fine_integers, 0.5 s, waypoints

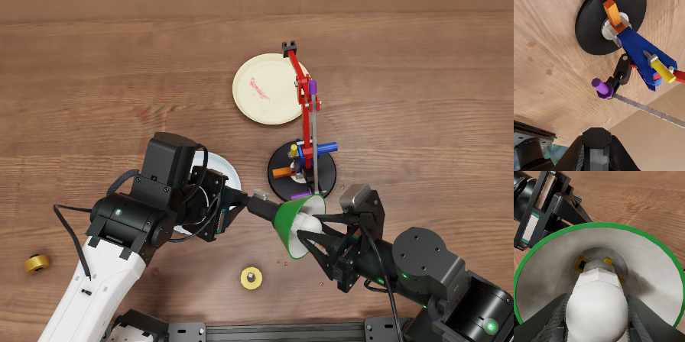R 162 -34 275, 49 76 -42, 65 -64 -40, 36. L 227 74 216, 25 -62 -75, 84 -24 48, 15. Camera 36 40 917, 32 1 -95, -2 -100 -1
16196,-3432,27489,-20946,-5812,-10398,3628,22702,7375,21647,20330,13131,-1739,1531

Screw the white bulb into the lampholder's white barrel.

15986,-3213,27365,-19365,5928,-3349,3210,22632,7324,21668,20398,12987,-1745,0
